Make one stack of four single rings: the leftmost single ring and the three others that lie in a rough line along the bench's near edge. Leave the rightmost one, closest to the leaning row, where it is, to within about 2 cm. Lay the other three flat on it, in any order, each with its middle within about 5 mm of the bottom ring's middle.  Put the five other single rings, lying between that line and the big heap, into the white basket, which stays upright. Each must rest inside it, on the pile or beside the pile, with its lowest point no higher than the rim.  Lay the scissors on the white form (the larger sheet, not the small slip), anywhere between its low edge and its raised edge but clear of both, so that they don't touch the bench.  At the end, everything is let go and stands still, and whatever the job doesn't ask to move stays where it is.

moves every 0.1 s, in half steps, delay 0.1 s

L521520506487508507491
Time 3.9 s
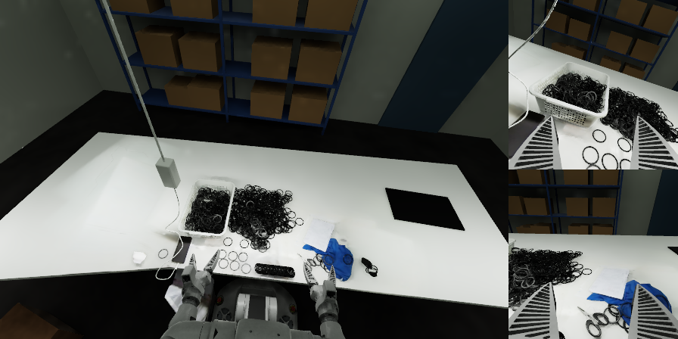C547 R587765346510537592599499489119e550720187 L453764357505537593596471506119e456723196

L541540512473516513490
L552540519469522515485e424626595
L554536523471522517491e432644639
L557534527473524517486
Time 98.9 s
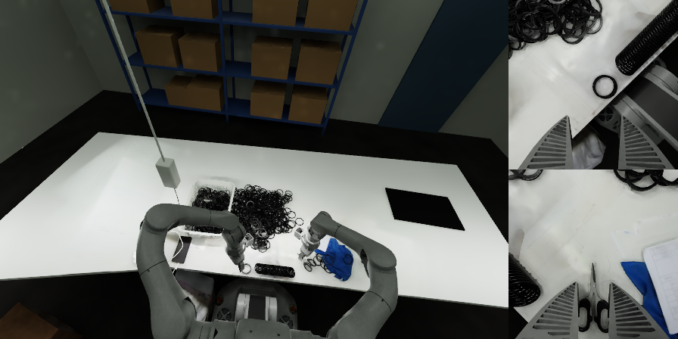C547 R584818372501600499574500567046e619699315 L489795354500600500564500423075e433653338

R497492512
R499496508
R498498504
hold
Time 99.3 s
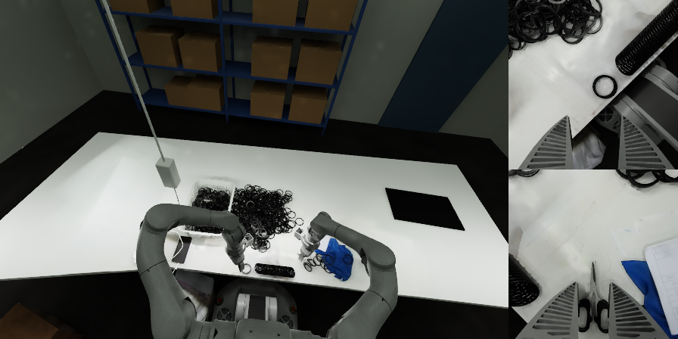C547 R583817374500600500574500567046e619698316 L489795354500600500564500423075e433653338

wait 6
R498504500500500500495
R498508498500500500495
R500510498
R502510496498500500493e497486506
R502510498498500500494e497482508
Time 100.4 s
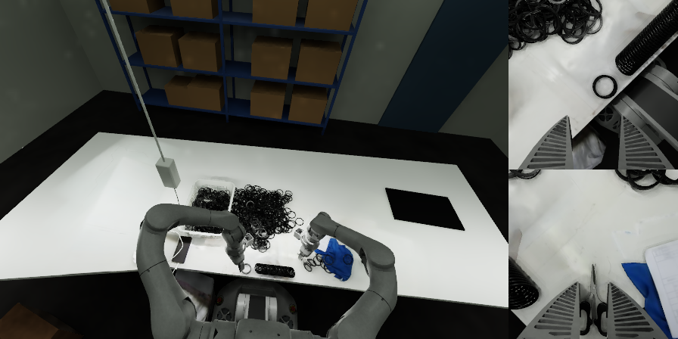C547 R583819372500600499574500567038e619698316 L489795354500600500564500423075e433653338

R499500508502500500491
R498502504502500500494
R502504498500500500490
R502504496498498500494
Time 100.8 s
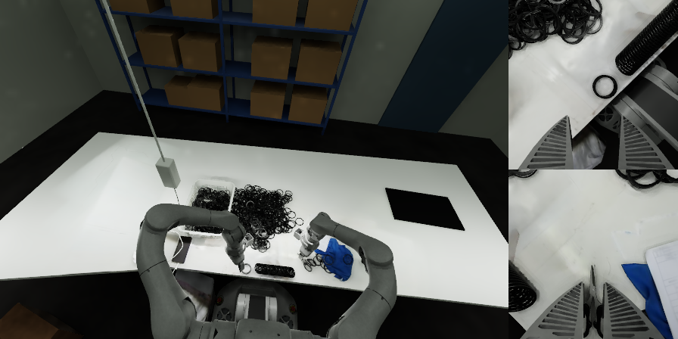C547 R583818374500600501574500567027e618696317 L489795354500600500564500423075e433653338

R501506494e497486506
R504506498e497484506
R499498506
hold
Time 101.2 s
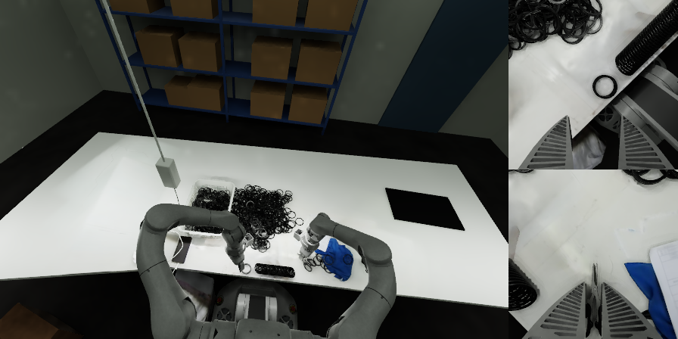C547 R583819374500600500574500568022e618694318 L489795354500600500564500423075e433653338

R504502498500502498494
R504502498500500498494
R504502498500500500490
R504502498500500500491
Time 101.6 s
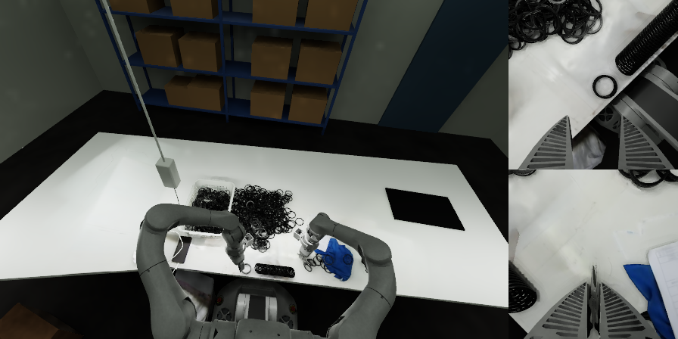C547 R583819374500600500574500567012e618694318 L489795354500600500564500423075e433653338

R504502498500500500493
R502502498500500500495
R502502498500498498495
R502502496500498498495
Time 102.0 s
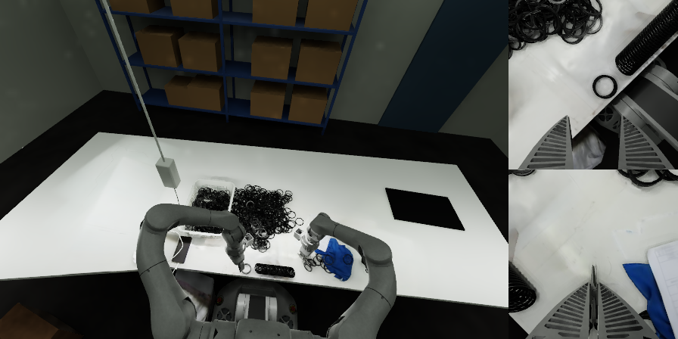C547 R583819374500600500574500567009e618694317 L489795354500600500564500423075e433653338

R502502496500500500504
R504502496
R502502496
R502502496
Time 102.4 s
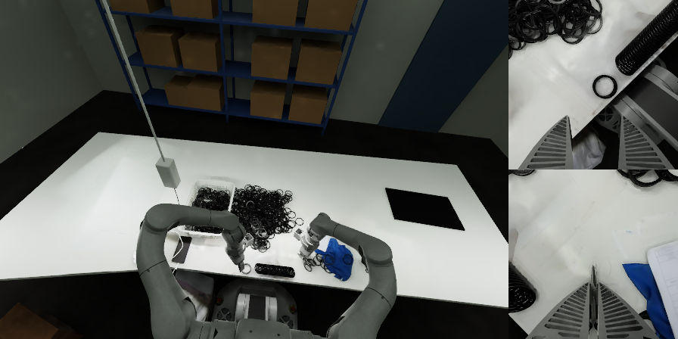C547 R583819374500600501574500567009e618694317 L489795354500600500564500423075e433653338

hold
hold
R500502496
R500502496
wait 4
R500472498
R500442498
R518416526504514500500
R537408549508526501500
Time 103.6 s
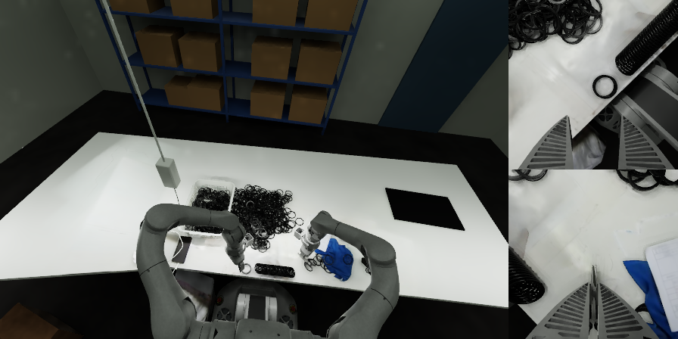C547 R583811374499600500576501565009e620691317 L489795354500600500564500423075e433653338

R547436556510534501500
R543464550512536501500
R542486546510536501500e509488491
R541494548510536501500e506492495
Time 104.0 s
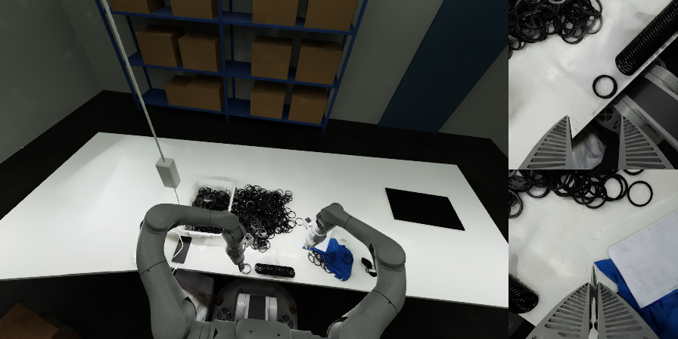C547 R590802382498600506590499544009e622688315 L489795354500600500564500423075e433653338

R542492558512536501500
R539496555512536501500
R541500550512538501500
R541498550512536501500
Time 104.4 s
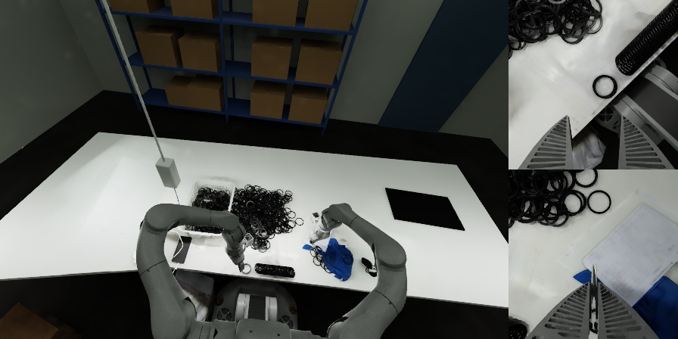C547 R597802391500599513597497523009e622688314 L489795354500600500564500423076e433653338

R541498550510536503500
R541498550510536503500
R543500550510538501500
R539500549512536501500
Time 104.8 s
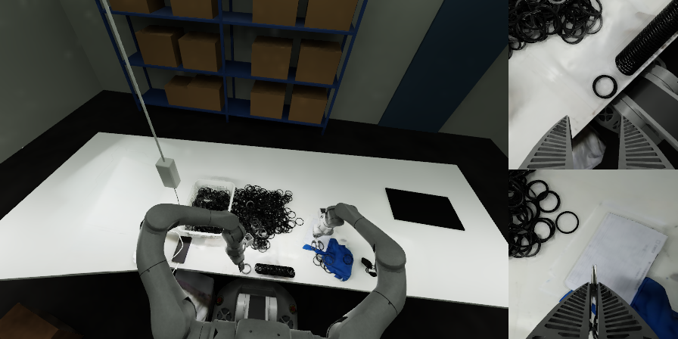C547 R604801401502598520600498497009e623690313 L489795354500600500564500423076e433653338

R536506547512536501500
R534510541510536503500
R524508524506522501500
R513516515502508500500e492522503
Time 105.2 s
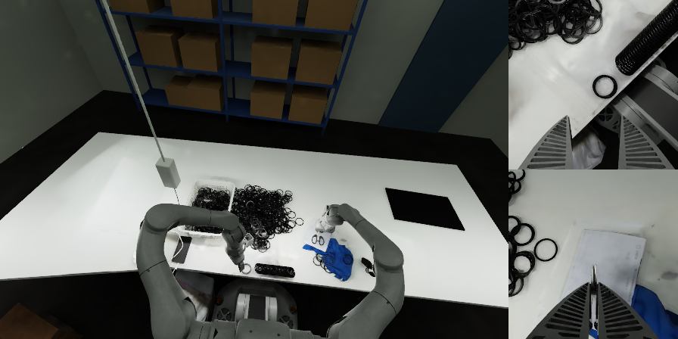C547 R611803409507596526596501472009e622694314 L489795354500600500564500423076e433653338

R509524515e487526507
R514534505
R509526505500502500500
R507516507
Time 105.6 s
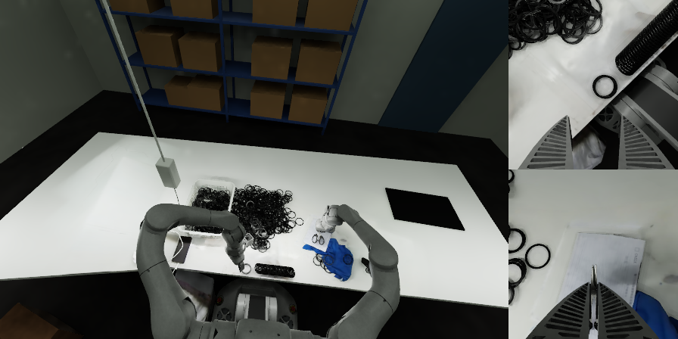C547 R612808411507596525596501471009e620697315 L489795354500600500564500423076e433653338

R507512509
R505510512
R505510510
R505510508
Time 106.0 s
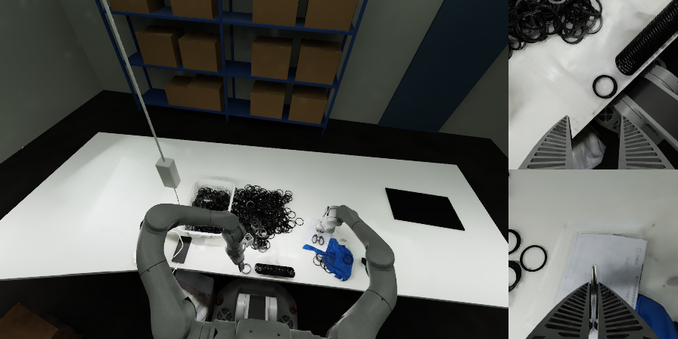C547 R613810412507596526595501470009e619699316 L489795354500600500564500423076e433653338

R507510505
R504508504
R504504500
hold
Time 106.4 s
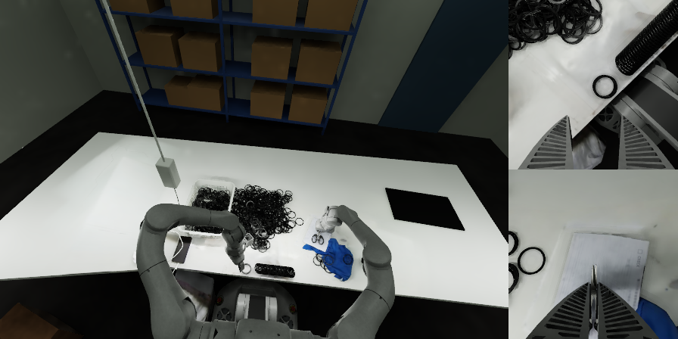C547 R613811413507596526595501470009e618700316 L489795354500600500564500423076e433653338

hold
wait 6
R500500500500502500519
R500500500500502500519
R500500500500502500513
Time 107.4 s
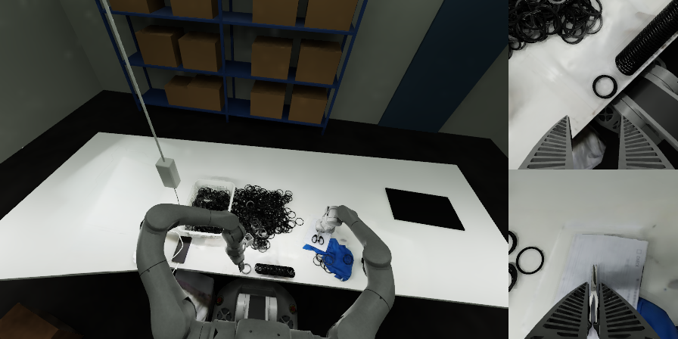C547 R614811413507596526595501470025e618700316 L489795354500600500564500423076e433653338

hold
hold
hold
hold
R495468494
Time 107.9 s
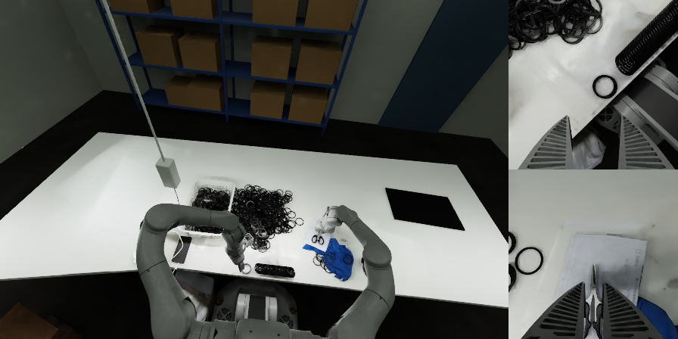C547 R614811413508596526595501470026e618699316 L489795354500600500564500423076e433653338

R495436486
R495414488502500500525
R495410486502498500525
R493410487502498502540
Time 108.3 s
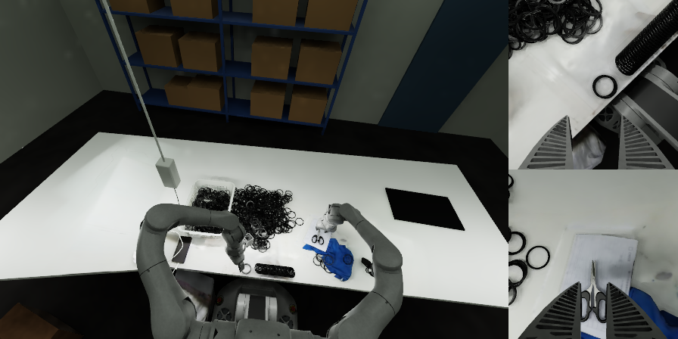C547 R613801410508596525595500469043e623694313 L489795354500600500564500423076e433653338

R495410486502500502532
R497442494502500500519
R498474502502500500505
R498494502
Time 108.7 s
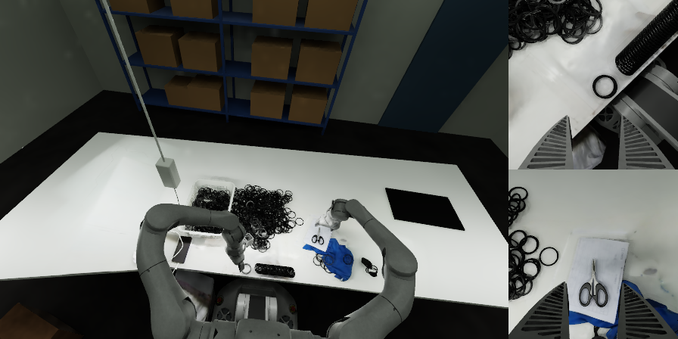C547 R612788407508596526595501469080e627688309 L489795354500600500564500423076e433653338

R498496502
R498494504
R498494504
R498494504
R498494504
R498494504
R498494504
R498496502
hold
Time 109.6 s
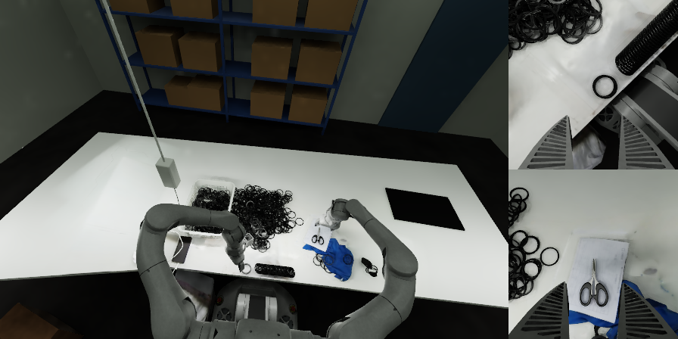C547 R612787407508596526595501469080e627688309 L489795354500600500564500423076e433653338

hold
hold
hold
hold
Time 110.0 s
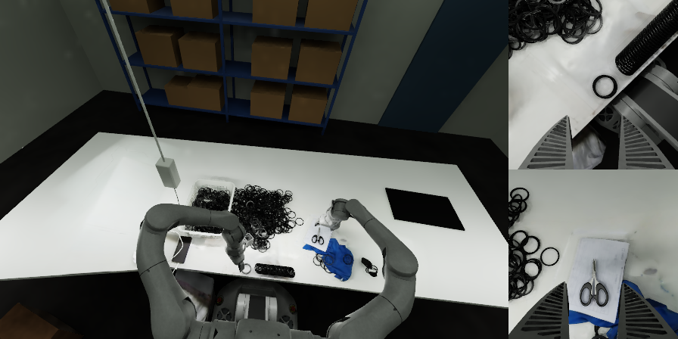C547 R612787407508596526595501469080e627688309 L489795354500600500564500423076e433653338

hold
hold
hold
hold
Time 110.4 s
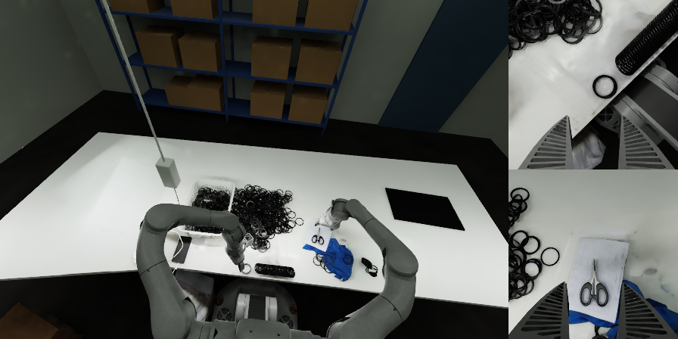C547 R612787407508596526595501469080e627688309 L489795354500600500564500423076e433653338

hold
hold
hold
hold
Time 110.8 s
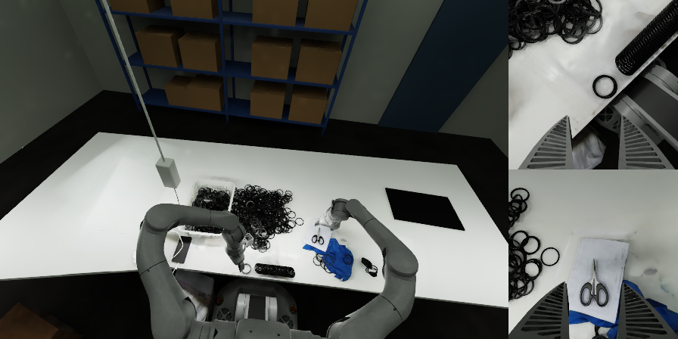C547 R612787407508596526595501469080e627688309 L489795354500600500564500423076e433653338

done
